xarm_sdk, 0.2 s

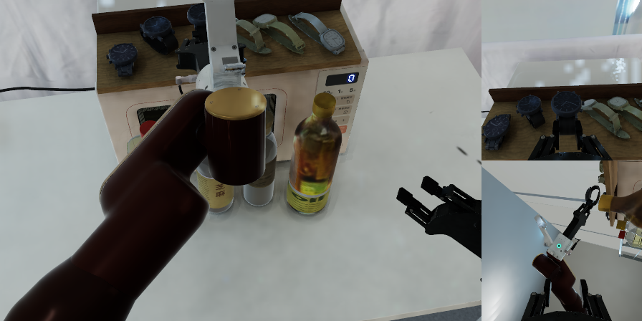R 439 -208 260, 48 74 47, 29 37 -88, 41. L 693 36 347, 95 1 -30, -1 -100 -4, 21. Camera 110 90 833, 59 -11 -80, -18 -98 0
right.set_servo_cartesian([439.0, -208.3, 260.2, -61.9, -2.2, -34.3])
right.set_gripper_position(482)
left.set_servo_cartesian([693.1, 35.9, 346.8, -172.6, -72.2, -7.4])
left.set_gripper_position(251)

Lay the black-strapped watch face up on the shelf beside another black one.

right.set_servo_cartesian([439.1, -208.3, 260.3, -62.0, -2.2, -34.2])
right.set_gripper_position(485)
left.set_servo_cartesian([695.3, 35.8, 341.7, -173.0, -72.0, -6.9])
left.set_gripper_position(0)
